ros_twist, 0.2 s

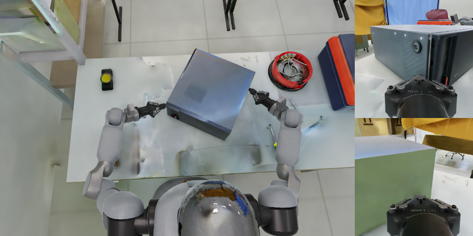R 607 -359 52, 78 48 -39, 52 -85 -1, 0. L 532 97 55, 32 -90 -29, -94 -33 0, 0. Camera 65 59 1228, 31 -1 -95, -5 -100 -1

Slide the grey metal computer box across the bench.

right_twist: {linear: {x: 0.020, y: 0.009, z: 0.037}, angular: {x: 0.00, y: 0.00, z: 0.00}}
right_gripper: {position: 0.000}
left_twist: {linear: {x: -0.013, y: -0.023, z: 0.020}, angular: {x: 0.00, y: 0.00, z: 0.00}}
left_gripper: {position: 0.000}
